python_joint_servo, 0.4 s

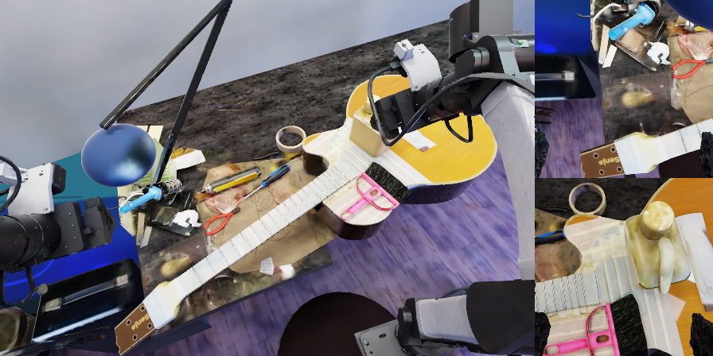R joints -20 82 95 -70 -17 -22, 335 -301 301, 58 9 -81, 12 -99 -2, 87. L joints 12 77 98 -83 7 10, 279 270 313, 47 -2 -88, 0 -100 2, 94. Camera 7 0 717, 55 -7 -83, -28 -96 -10
right.servo_j([-0.356, 1.438, 1.659, -1.224, -0.291, -0.387])
right.gripper.move(0.087)
left.servo_j([0.208, 1.348, 1.714, -1.451, 0.122, 0.171])
left.gripper.move(0.094)

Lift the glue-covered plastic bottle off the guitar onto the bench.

right.servo_j([-0.472, 1.631, 1.617, -0.820, -0.622, -0.640])
right.gripper.move(0.071)
